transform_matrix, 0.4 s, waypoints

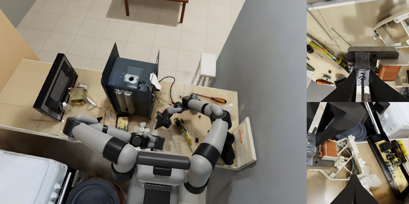R 274 33 147, -61 53 -59, 31 84 44, 0. L 195 4 127, 30 -32 -90, 28 93 -24, 15. Camera -123 33 1242, 46 3 -89, 9 -100 2
right matrix: -0.730 0.310 -0.609 0.274 -0.084 0.843 0.531 0.033 0.678 0.439 -0.590 0.147; gripper: 0.000
left matrix: -0.911 0.278 0.304 0.195 0.175 0.930 -0.324 0.004 -0.373 -0.242 -0.896 0.127; gripper: 0.015

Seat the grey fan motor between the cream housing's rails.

right matrix: -0.695 0.347 -0.629 0.266 -0.031 0.860 0.509 0.078 0.718 0.373 -0.588 0.123
left matrix: -0.945 0.097 0.312 0.198 0.058 0.989 -0.134 0.005 -0.322 -0.109 -0.941 0.121; gripper: 0.000
